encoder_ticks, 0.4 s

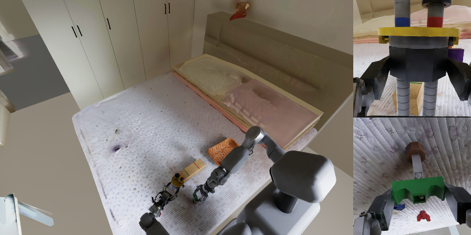R joints 20 69 -97 99 -91 20 -15, 374 104 90, 16 48 -86, -94 33 1, 62. L joints 40 -48 -1 -56 -52 -34 78, 494 199 227, 30 -95 2, -94 -30 -14, 64. Camera 41 520 1495, 56 -40 -73, -58 -81 0
2279,2836,948,3179,1013,2281,1874,62,2508,1498,2039,1406,1459,1660,2933,64

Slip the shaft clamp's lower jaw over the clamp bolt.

2270,2841,944,3168,1008,2275,1877,42,2508,1498,2039,1406,1459,1660,2933,45
